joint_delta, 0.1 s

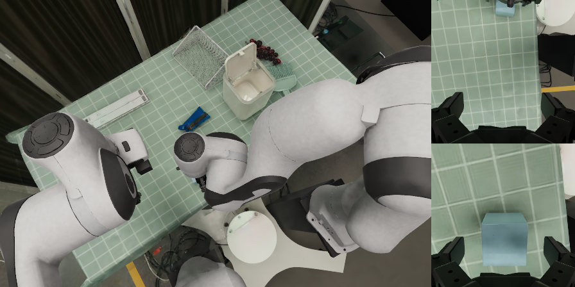R joints 24 14 22 -145 -13 157 109, 303 97 62, 0 1 -100, -100 10 0, 85. L joints 0 -40 1 -154 1 112 46, 322 259 304, -4 0 -100, -100 0 4, 85. Camera 141 113 964, 24 -12 -96, -47 -89 0

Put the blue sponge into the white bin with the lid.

R523538474513458524530501
